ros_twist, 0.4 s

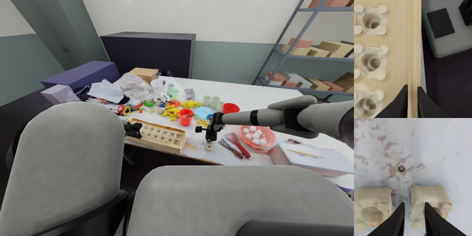R 448 -176 38, -1 -1 -100, 95 -31 -1, 20. L 443 309 82, -18 -54 -82, -95 30 1, 9. Base. Camera 63 58 664, 70 -1 -72, -1 -100 0

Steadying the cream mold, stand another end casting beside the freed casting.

right_twist: {linear: {x: -0.042, y: 0.002, z: 0.062}, angular: {x: 0.01, y: 0.08, z: 0.01}}
right_gripper: {position: 0.022}
left_twist: {linear: {x: 0.000, y: 0.000, z: 0.000}, angular: {x: 0.00, y: 0.00, z: 0.00}}
left_gripper: {position: 0.000}
cmd_vel: {linear: {x: 0.000, y: 0.000}, angular: {z: 0.000}}
